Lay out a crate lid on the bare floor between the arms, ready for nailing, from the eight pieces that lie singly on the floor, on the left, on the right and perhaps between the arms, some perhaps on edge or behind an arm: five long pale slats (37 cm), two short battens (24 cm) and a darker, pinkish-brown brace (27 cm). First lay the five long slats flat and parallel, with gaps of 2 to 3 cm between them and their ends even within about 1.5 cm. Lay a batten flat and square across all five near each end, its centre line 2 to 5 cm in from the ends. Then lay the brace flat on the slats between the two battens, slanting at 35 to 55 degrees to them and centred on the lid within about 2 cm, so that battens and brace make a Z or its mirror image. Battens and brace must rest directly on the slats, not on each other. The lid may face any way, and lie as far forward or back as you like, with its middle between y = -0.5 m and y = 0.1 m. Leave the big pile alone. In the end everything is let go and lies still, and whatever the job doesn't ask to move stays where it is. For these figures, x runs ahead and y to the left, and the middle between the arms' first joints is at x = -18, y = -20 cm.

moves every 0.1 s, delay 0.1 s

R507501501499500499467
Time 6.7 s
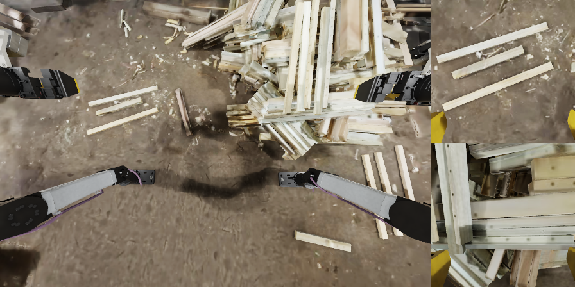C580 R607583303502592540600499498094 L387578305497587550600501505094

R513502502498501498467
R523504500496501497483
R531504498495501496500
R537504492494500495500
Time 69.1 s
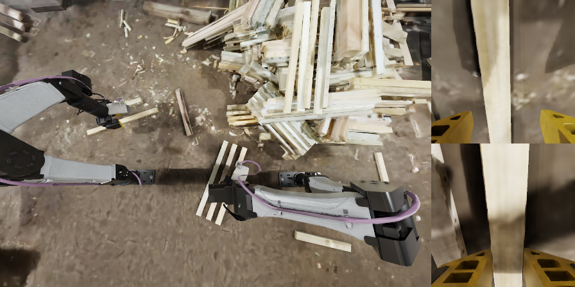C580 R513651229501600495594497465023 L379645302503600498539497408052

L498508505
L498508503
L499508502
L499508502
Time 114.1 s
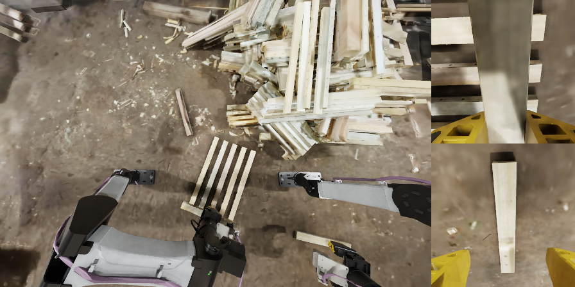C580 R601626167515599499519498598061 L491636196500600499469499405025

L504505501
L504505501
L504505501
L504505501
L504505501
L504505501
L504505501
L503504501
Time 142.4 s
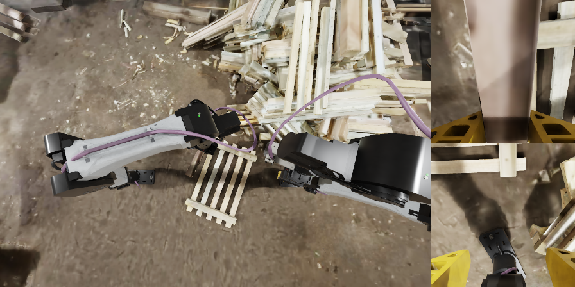C580 R556606247503600502534497594061 L489624266494600500590505456029

R502520498498500498500 L519504462499522500490
R497515500 L521508463499522500490
R495511501 L520515464499522501490
R494509501 L520519465499522501490
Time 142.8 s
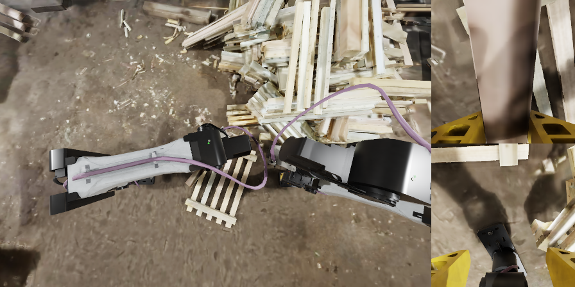C580 R558609247505600501534498594061 L495623253497600502578503437029

R494509501 L522520465499522500490
R495508501 L523520465499522499490
R495508501 L523520467500521498490
R495508501 L517518476500516499490
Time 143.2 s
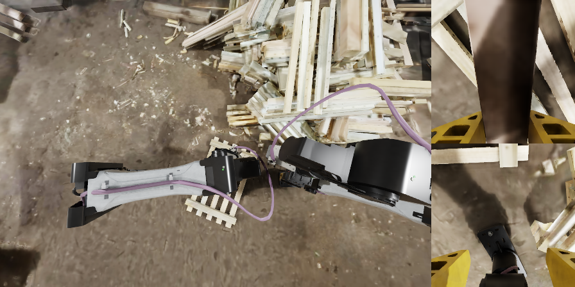C580 R558609247505600501534497594061 L501628242498600502563503422029

R495508501 L514518480500513499490
R495508501 L512517484500511499490
R496508501 L511517485500510499490
R497506500 L510519485500509500490
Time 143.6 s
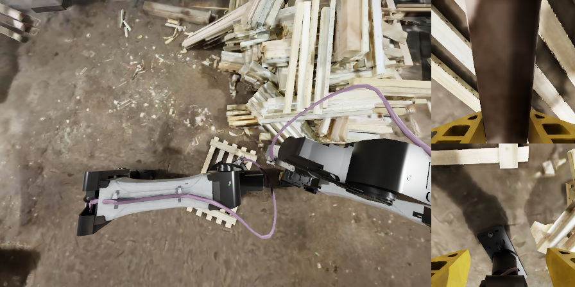C580 R557610247504600501534497594061 L504630236500600502554501416029

R498504500 L508520488500508501490
R498502500 L506520490500506501490
R499502500 L505519492500505501490
R499502500 L503518493500505501490
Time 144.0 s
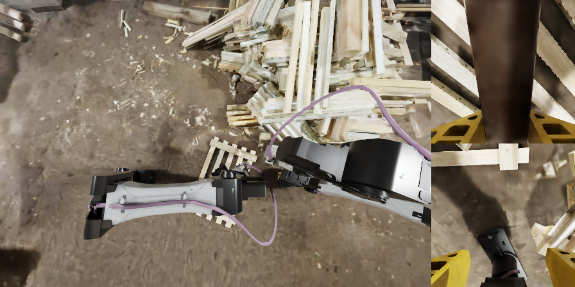C580 R557610247504600501534497594061 L506632233502600502549501413029

R499502500 L501521493500504502490
R499502499 L499523494500504503490
R499502499 L498521495500503504490
R499502499 L498519496500503504490
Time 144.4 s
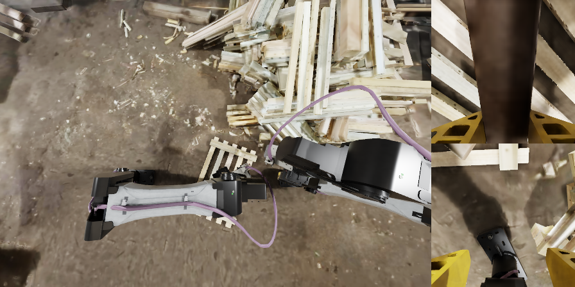C580 R557611247505600501534497594061 L507634232503600502547500412029

L497516497500502503490
L497515497500502503490
L497514497500502503490
L497513497500502503490
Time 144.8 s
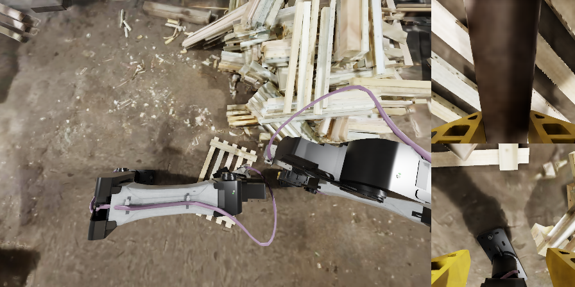C580 R556611247505600501534498594061 L507635232503600502547500412029

L497513497500502503490
L497513497500502503490
L497513497500502503490
L497513497500502503490
L497512497500502503490
L498509498500502503490
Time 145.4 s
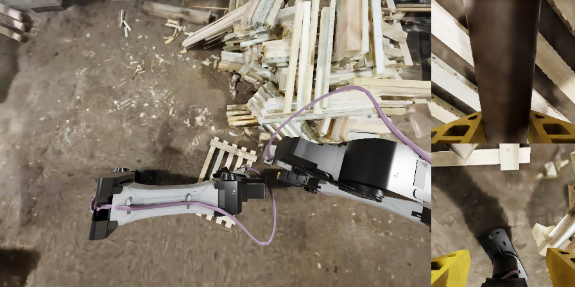C580 R556611247505600500534498594061 L507637232502600502546501411029

L499505499
hold
hold
hold
